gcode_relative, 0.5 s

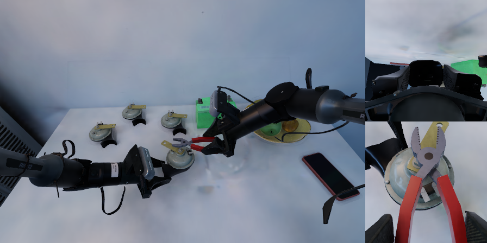R 311 -37 150, 7 69 -72, 98 -16 -6, 50. L 264 92 74, 26 -81 -52, 94 35 -7, 53. Camera 12 24 548, 70 1 -72, -2 -100 -4

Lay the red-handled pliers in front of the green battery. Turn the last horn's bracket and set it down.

T1 G91 G1 X15.7 Y8.8 Z11.5 A-12.7 B4.8 C-12.6 S48.7
T2 G91 G1 X-0.9 Y-0.5 Z0.1 A0.0 B0.0 C0.0 S11.8
